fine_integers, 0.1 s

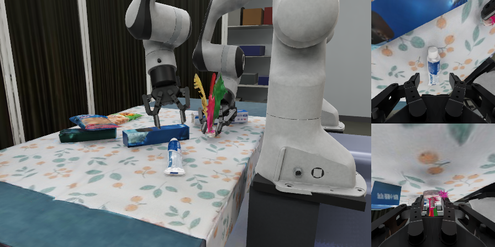R 250 67 42, -3 82 -56, -100 -2 2, 35. L 323 210 92, -34 35 -87, -89 -43 17, 60. Camera -31 873 282, 41 -88 -25, -91 -42 -1
25040,6696,4211,-16531,16373,8975,3499,32329,21008,9181,-24527,16143,7475,6007

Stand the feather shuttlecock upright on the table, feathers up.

24330,6727,2840,-16855,16076,8862,18,32338,21000,9171,-24527,16147,7468,6000
